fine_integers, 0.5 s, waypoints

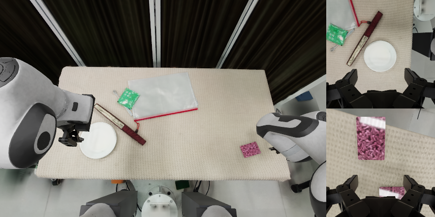R 361 -513 46, 4 -2 -100, -96 -27 -3, 81. L 337 249 317, 3 1 -100, -100 2 -3, 85. Camera 187 -7 874, 36 -1 -93, 2 -100 1
36087,-51344,4588,-24950,18978,-645,8111,33726,24906,31747,-21747,22291,-219,8495

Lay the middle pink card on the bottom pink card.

40196,-58194,2468,-24932,19103,-28,8326,33723,24905,31742,-21748,22291,-218,8493
